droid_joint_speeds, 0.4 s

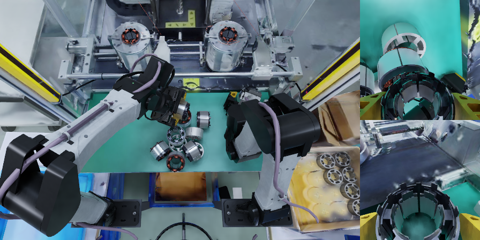R joints 13 123 22 77 36 14, 382 -238 227, 86 -40 -32, -42 -91 -1, 73. L joints -28 96 64 -35 18 -98, 310 7 311, 19 -45 -88, 88 -32 35, 60. Camera 45 -3 944, 34 1 -94, -1 -100 -1

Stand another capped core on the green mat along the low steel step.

[0.24, -0.81, -0.24, -0.76, 0.19, 0.23, 0.21, -0.01, -0.09, 0.38, -0.50, -0.15, 0.13, 0.79]
